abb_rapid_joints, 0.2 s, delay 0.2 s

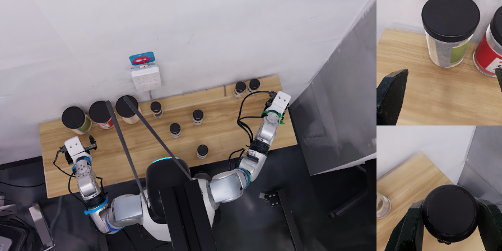R joints -25 -30 -38 21 18 47 -6, 286 -443 112, 59 -50 -63, -64 -77 1, 41. L joints -3 27 30 -25 -31 62 3, 281 308 154, 81 16 -57, 19 -98 0, 79. Camera -51 -25 1507, 22 -5 -97, -21 -98 0
T_ROB_R: MoveAbsJ [-25.4,-29.9,-38.4,21.2,18.1,47.4,-5.5], vmax, fine, tool0;
T_ROB_R: g_MoveTo 40.5;
T_ROB_L: MoveAbsJ [-3.1,27.0,29.6,-25.5,-31.4,61.7,2.8], vmax, fine, tool0;
T_ROB_L: g_MoveTo 79.0;

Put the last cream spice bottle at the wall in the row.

T_ROB_R: MoveAbsJ [-25.2,-30.0,-39.3,19.9,18.8,48.3,-5.8], vmax, fine, tool0;
T_ROB_R: g_MoveTo 0.0;
T_ROB_L: g_MoveTo 79.8;
